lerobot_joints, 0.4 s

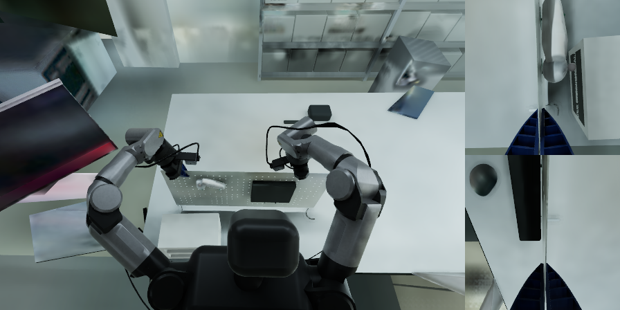R joints 38 -171 -42 -81 45 -74 32, 430 -236 373, 1 -23 -97, 100 1 1, 2. L joints 61 142 68 -77 -41 -76 -13, 431 248 371, 1 -35 -94, -100 0 -1, 1. Camera -103 23 1306, 56 3 -83, 2 -100 -2
{"right_j1.pos": 38.2, "right_j2.pos": -170.6, "right_j3.pos": -42.4, "right_j4.pos": -81.2, "right_j5.pos": 45.4, "right_j6.pos": -74.2, "right_j7.pos": 32.1, "right_grip.pos": 1, "left_j1.pos": 61.1, "left_j2.pos": 142.3, "left_j3.pos": 68.2, "left_j4.pos": -76.6, "left_j5.pos": -41.3, "left_j6.pos": -75.8, "left_j7.pos": -13.1, "left_grip.pos": 1}

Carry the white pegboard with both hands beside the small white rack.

{"right_j1.pos": 38.1, "right_j2.pos": -173.3, "right_j3.pos": -43.6, "right_j4.pos": -80.4, "right_j5.pos": 44.0, "right_j6.pos": -75.2, "right_j7.pos": 33.9, "right_grip.pos": 0, "left_j1.pos": 61.9, "left_j2.pos": 141.0, "left_j3.pos": 67.7, "left_j4.pos": -74.7, "left_j5.pos": -41.2, "left_j6.pos": -78.1, "left_j7.pos": -10.3, "left_grip.pos": 0}
